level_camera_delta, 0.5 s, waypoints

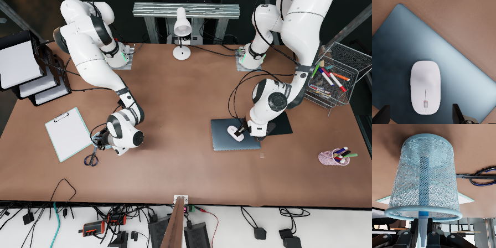R -513 816 190, -85 52 12, -13 2 -99, 15. L 323 804 241, 0 100 0, -74 0 -67, 81. Camera 931, 0 95 32, 100 0 0

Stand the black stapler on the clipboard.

R517459506497501494523 L500500500500500500501
